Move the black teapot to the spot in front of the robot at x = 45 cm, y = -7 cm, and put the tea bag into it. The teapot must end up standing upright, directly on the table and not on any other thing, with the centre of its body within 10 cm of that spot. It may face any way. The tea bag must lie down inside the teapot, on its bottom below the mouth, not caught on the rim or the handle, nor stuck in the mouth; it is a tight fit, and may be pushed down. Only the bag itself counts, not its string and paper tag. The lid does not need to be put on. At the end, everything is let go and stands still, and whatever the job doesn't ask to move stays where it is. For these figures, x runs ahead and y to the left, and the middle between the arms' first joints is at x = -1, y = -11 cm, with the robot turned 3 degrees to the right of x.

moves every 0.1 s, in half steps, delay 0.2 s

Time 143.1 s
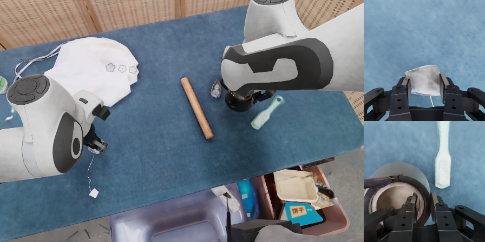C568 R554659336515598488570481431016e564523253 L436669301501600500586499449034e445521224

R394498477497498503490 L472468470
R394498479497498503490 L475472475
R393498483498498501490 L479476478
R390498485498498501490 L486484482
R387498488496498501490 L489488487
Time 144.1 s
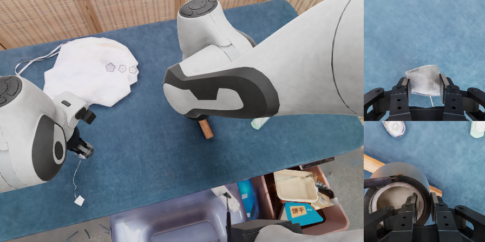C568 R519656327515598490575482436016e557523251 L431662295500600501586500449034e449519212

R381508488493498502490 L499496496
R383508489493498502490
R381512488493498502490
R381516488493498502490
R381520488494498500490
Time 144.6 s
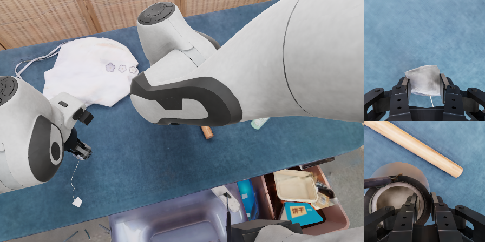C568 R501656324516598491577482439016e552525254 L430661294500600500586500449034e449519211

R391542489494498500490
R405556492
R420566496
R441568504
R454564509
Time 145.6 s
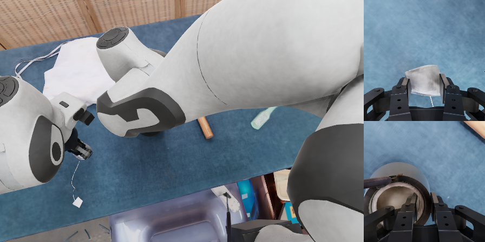C568 R482669319517598487578479441016e541533265 L430661294500600500586500449034e449519211

R472532512
R472534512
R474532512
R474526512
R474522512
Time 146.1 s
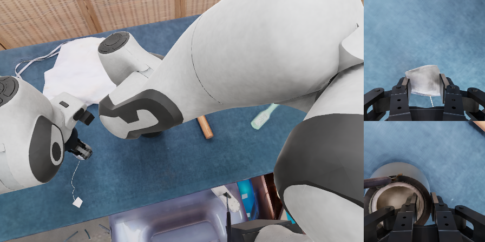C568 R482672319517598487578479441016e540535266 L430661294500600500586500449034e449519211

R474516512
R474514512
R476514513
R477514511
R479514509
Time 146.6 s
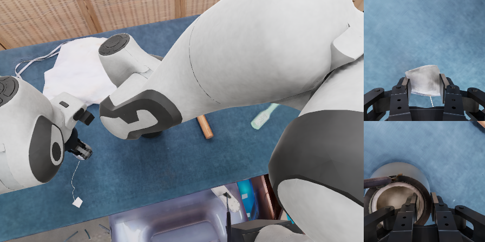C568 R481673319517598487578479441016e539536267 L430661294500600500586500449034e449519211

R484512504
R493508504
R498504501
hold
R502502499
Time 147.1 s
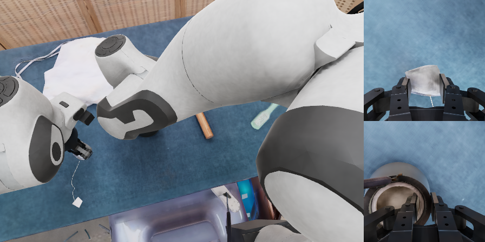C568 R478675320516598488578480441016e538537269 L430661294500600500586500449034e449519211

R504502499
R504502499500498500530
R504502499500498500530
R504502499500498500529
R502502499500498500520
R503502497500498500510
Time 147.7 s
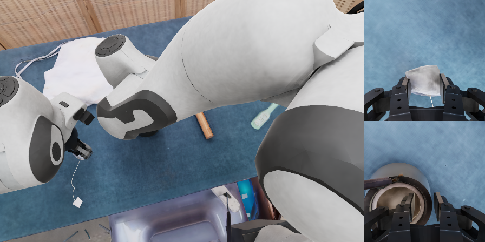C568 R478675321516598488578481441031e538537269 L430661294500600500586500449034e449519211

hold
hold
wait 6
R497472503
R492444506
R489416510
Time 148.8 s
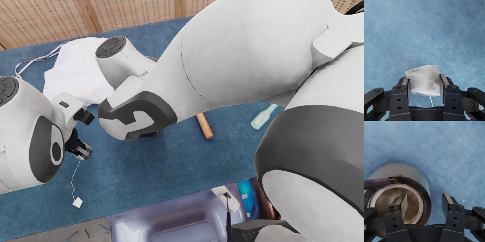C568 R478676320516598489579481441046e538537268 L430661294500600500586500449034e449519211

R489394510
R491394504
R506396500494502500539 L512496511500502500490
R522402495494502500539 L522494520
R534410496494502500536 L530490526500504500490
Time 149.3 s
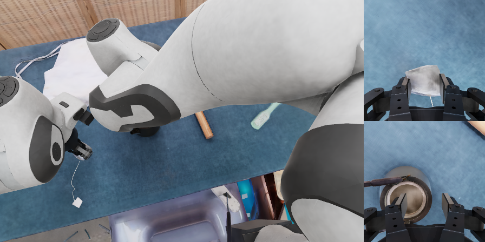C568 R477663324515599492579483441047e541533264 L430661294500600500586500449034e449519211

R559426496493504502526 L547490535
R580440495495504505517 L558488539498506500490
R593454491495504505508 L561488542498506500490
R602462489497502505500 L568490550498506500490
R602466487498502508500 L573492554
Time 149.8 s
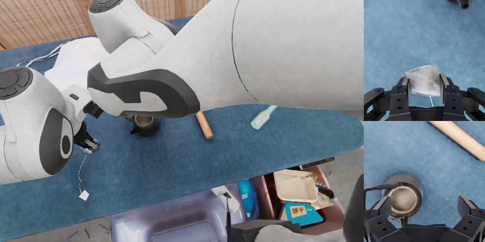C568 R484651327514599493579484441085e547528257 L436659300500600501585501447034e449520213

R598470488499502510500 L576494557496504499490
R596470489501502511500 L580498559496506499490
R596470489501502511500 L579502561496506499490
R593472491503502511500 L579504561496504499490
R593472491503502511500 L575508560496504499490
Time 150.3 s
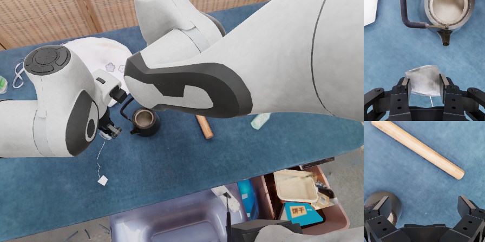C568 R503646328512599493580486441085e556523249 L450657310499600502583502444034e450520218

R593472491503502511500 L574510558496504499490
R591472492503502511500 L571512555496504499490
R588472493503502511500 L564512549497504497490
R580474493503502511500 L553512542497504497490
R570476493503502511500 L543510536
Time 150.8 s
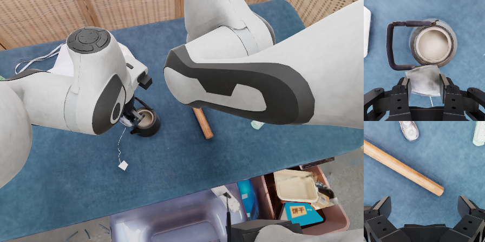C568 R521643330508600496580491441085e563520240 L463658320499600502581502442034e449523228

R556480491503502511500 L532508527
R546482491502502509500 L522504518
R535486490502502509500 L514500510
R529486493502502509500 L509498504
R522488493502502509500 L506496501
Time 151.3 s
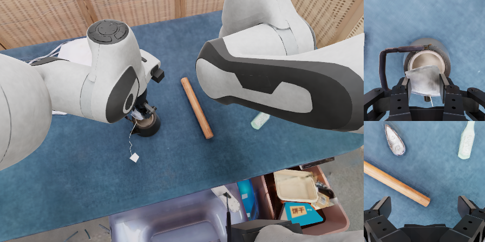C568 R533640330505600498580495441085e567519234 L469660325500600501581500441034e448525235

R520490493500502508500 L506496501
R518490492500502506500 L504496501
R518490494500502506500 L504496501
R518490494500502506500 L504498501
R514490495500502506500
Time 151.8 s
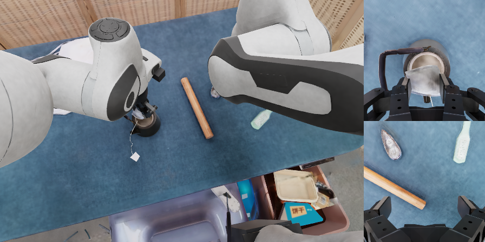C568 R538639330503600499581497441085e569519231 L470660326500600501581500441034e448525236

R510492494500504506500
R503492495500504506500
R501494494500502506500
R500494494
R500494494
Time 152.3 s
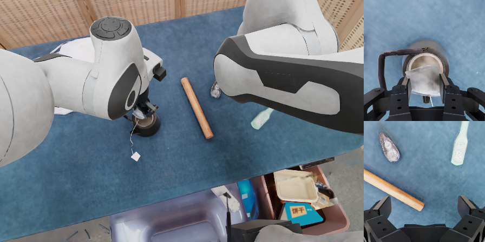C568 R540638331503600500581498441085e570519230 L470660326500600500580500441034e449525236

R501494494
R501496496
R499498498
hold
hold
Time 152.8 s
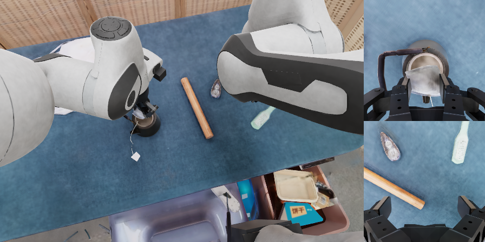C568 R540637330500600500580500440085e570519229 L470660326500600500580500441034e448525236

hold
hold
hold
hold
hold
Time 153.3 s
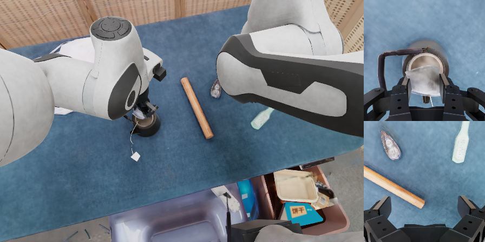C568 R540637330500600500580500440085e570519228 L470660326500600500580500441034e448525236

L500510500
L502522500
L502532500
L503538503
L505530505
L504520507
L502510509
L501504511
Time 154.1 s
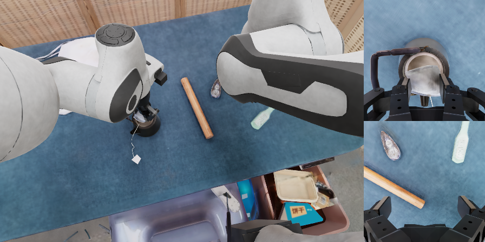C568 R540637330500600500580500440085e570519228 L471665325500600498580499440034e448526239

L501502511
L500502506
L501504502
hold
hold
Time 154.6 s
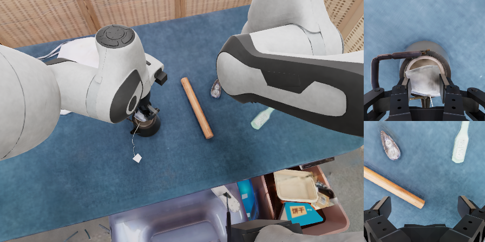C568 R540638330500600500580500440085e570519229 L471665326500600500580500441034e448527240

L499506498
L499512498
L499516498
L499520498
L500516498
